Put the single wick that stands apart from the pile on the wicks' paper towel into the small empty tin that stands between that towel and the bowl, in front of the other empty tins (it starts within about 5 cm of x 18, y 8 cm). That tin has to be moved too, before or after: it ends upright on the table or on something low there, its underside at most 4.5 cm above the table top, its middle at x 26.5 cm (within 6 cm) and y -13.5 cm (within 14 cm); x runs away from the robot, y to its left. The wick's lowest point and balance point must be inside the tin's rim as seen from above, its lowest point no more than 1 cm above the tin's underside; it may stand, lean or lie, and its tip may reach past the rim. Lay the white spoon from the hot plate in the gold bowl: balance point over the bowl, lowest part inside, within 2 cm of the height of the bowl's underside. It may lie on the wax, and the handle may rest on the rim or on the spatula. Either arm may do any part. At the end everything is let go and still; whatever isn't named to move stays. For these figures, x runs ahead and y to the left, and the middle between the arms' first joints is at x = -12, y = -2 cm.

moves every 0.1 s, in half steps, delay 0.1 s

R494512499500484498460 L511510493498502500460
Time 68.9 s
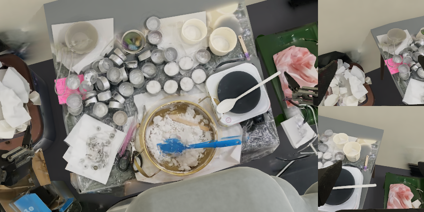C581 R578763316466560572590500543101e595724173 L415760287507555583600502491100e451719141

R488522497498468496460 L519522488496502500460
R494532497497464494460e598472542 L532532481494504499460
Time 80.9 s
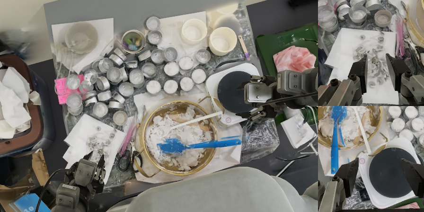C581 R546785298453588505504496600060e648672256 L458807271520576562596499471025e442713140

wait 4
L501510510
L504520520
L504526520
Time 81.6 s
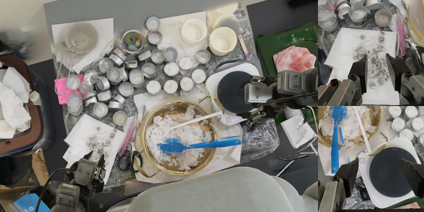C581 R546785298453588505504496600060e648672256 L458808272520576561596499471025e442714140

L505528515
L501526508
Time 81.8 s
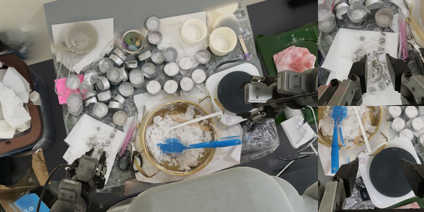C581 R546785298453588505504496600060e648672256 L459811274520576561596499471025e442717142

L501522506
L500516504
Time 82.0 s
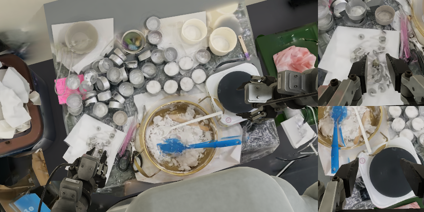C581 R546785298453588505504496600060e648672256 L459813274520576561596499471025e442719143

L500512502
L500506502502498500475
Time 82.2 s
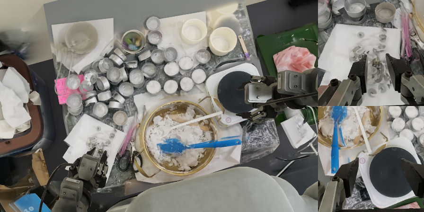C581 R546785298453588505504496600060e648672256 L459815274520576561596499471025e443720143

L500502504502498500475
L502500502500500500485
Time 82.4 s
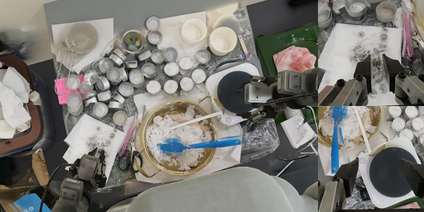C581 R546785298453588505504496600060e648672256 L459815274519576562596499471001e443720143

hold
hold
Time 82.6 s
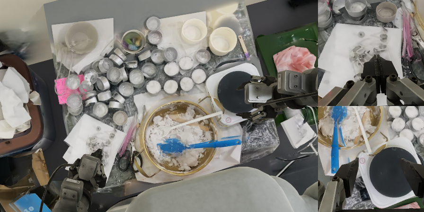C581 R546785298453588505504496600060e648672256 L459815274520576562596499471001e443720143

hold
L503482508
L505464515
L509464531
